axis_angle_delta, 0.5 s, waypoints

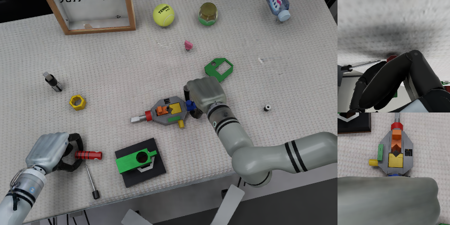R 408 -63 13, -4 49 -87, 100 7 0, 28, tips -16 97 109, -33 123 134, -29 87 77, -41 86 60, -60 81 54. L 339 258 12, -18 -68 -71, 97 -25 0, 20, tips 16 95 109, 41 113 136, 36 84 80, 49 85 63, 64 81 53. Camera 154 62 770, 31 -8 -95, -22 -98 0

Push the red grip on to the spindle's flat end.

right position: 0.0 0.0 0.0; gripper: 0.0; thumb: 0.0 0.0 0.0; index: 0.0 -0.1 0.0
left position: 0.2 0.1 2.8; rotation: 0.33 -0.91 0.24 0.4; gripper: 0.0; little: 0.0 0.0 0.0
